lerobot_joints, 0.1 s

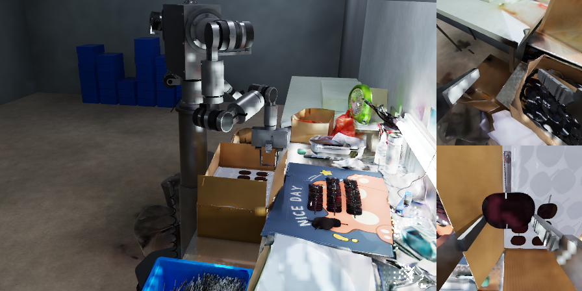R joints 90 -87 63 106 2 -104 -29, 220 -398 266, 1 0 -100, -84 54 -1, 57. L joints -80 -90 107 -97 22 42 -24, 509 432 291, 75 1 -67, -1 -100 -3, 78. Torso joints 367. Base. Camera -568 -1797 923, 35 87 -34, 93 -37 0
{"right_j1.pos": 89.7, "right_j2.pos": -87.0, "right_j3.pos": 62.5, "right_j4.pos": 105.6, "right_j5.pos": 2.5, "right_j6.pos": -103.6, "right_j7.pos": -28.8, "right_grip.pos": 73, "left_j1.pos": -80.2, "left_j2.pos": -90.1, "left_j3.pos": 106.7, "left_j4.pos": -96.9, "left_j5.pos": 22.4, "left_j6.pos": 42.2, "left_j7.pos": -24.4, "left_grip.pos": 100, "t1.pos": 366.9, "forward.pos": 0.0, "left.pos": 0.0, "turn_left.pos": 0.0}

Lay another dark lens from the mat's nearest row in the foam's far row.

{"right_j1.pos": 83.3, "right_j2.pos": -86.1, "right_j3.pos": 62.2, "right_j4.pos": 100.3, "right_j5.pos": 0.2, "right_j6.pos": -92.2, "right_j7.pos": -28.8, "right_grip.pos": 59, "left_j1.pos": -80.2, "left_j2.pos": -90.1, "left_j3.pos": 106.7, "left_j4.pos": -96.9, "left_j5.pos": 22.4, "left_j6.pos": 42.2, "left_j7.pos": -24.4, "left_grip.pos": 100, "t1.pos": 366.9, "forward.pos": 0.0, "left.pos": 0.0, "turn_left.pos": -0.1}
